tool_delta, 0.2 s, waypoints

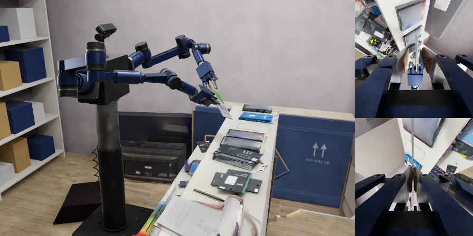R 207 524 1669, 68 47 56, -68 70 23, 3. L 200 481 1799, 29 55 -79, 69 -69 -23, 25. Camera 1022, 0 34 94, 100 0 0

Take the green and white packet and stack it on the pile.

R530494482501508500497 L539477465502502487501
